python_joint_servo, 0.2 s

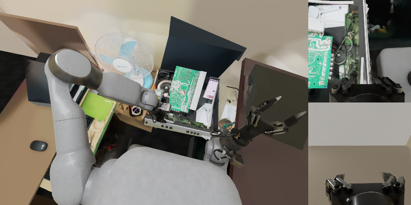R joints -76 81 37 139 8 27 23, 333 -345 620, 43 -33 84, -18 -94 -28, 88. L joints -49 -69 110 -109 -82 21 10, 363 -25 86, -1 -38 -93, -100 4 -1, 27. Camera 100 -7 1028, 36 8 -93, 23 -97 0
right.servo_j([-1.321, 1.413, 0.654, 2.420, 0.135, 0.476, 0.409])
right.gripper.move(0.088)
left.servo_j([-0.863, -1.207, 1.913, -1.911, -1.432, 0.362, 0.183])
left.gripper.move(0.027)

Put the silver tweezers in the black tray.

left.servo_j([-0.856, -1.215, 1.916, -1.904, -1.434, 0.359, 0.177])
left.gripper.move(0.028)
